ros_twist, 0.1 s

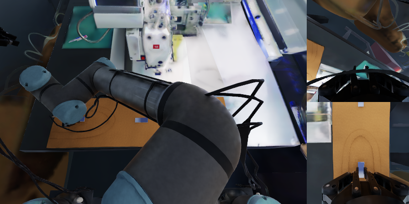R 360 323 39, 0 0 -100, -100 0 0, 21. L 671 599 188, 33 -47 -82, 82 58 0, 36. Camera 69 0 753, 46 -1 -89, -1 -100 1

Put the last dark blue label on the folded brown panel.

right_twist: {linear: {x: 0.000, y: 0.001, z: -0.048}, angular: {x: 0.00, y: 0.00, z: 0.00}}
right_gripper: {position: 0.011}
left_twist: {linear: {x: 0.000, y: 0.000, z: 0.000}, angular: {x: 0.00, y: 0.00, z: 0.00}}
left_gripper: {position: 0.036}
